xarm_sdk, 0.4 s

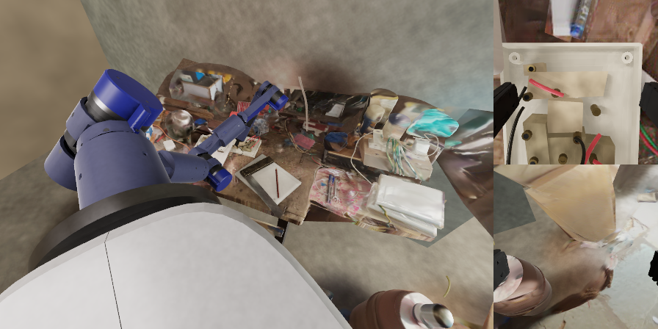R 582 -418 14, 81 2 -59, 3 -100 1, 82. L 377 761 13, -22 27 -94, 76 65 0, 76. Base. Head 60 49. Camera 6 70 723, 33 57 -75, 86 -50 0
right.set_servo_cartesian([582.1, -418.2, 13.5, 178.6, -53.6, 2.9])
right.set_gripper_position(850)
left.set_servo_cartesian([377.2, 760.9, 13.0, 179.8, -20.4, 130.5])
left.set_gripper_position(785)
base.move(0.0, 0.0, 0.0)
head.move(60.1, 48.6)

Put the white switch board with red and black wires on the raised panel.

left.set_servo_cartesian([372.4, 765.2, -2.1, 179.8, -20.5, 130.5])
left.set_gripper_position(377)
head.move(60.0, 48.6)
